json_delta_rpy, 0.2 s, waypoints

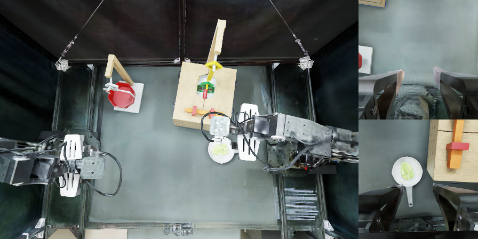R 54 -161 276, 3 19 -98, 99 -11 0, 41. L -28 259 300, 2 -29 -96, -100 0 -2, 41. Camera -1 1 881, 17 2 -98, 0 -100 -2

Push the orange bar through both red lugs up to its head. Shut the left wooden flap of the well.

{"right": {"position": {"x": -30.7, "y": -24.9, "z": 4.0}, "rotation": {"roll": 0.0, "pitch": 0.0, "yaw": 1.4}, "grip": 0.68}, "left": {"position": {"x": -6.3, "y": -2.9, "z": -7.9}, "rotation": {"roll": 1.8, "pitch": 1.4, "yaw": 0.2}, "grip": 0.68}}
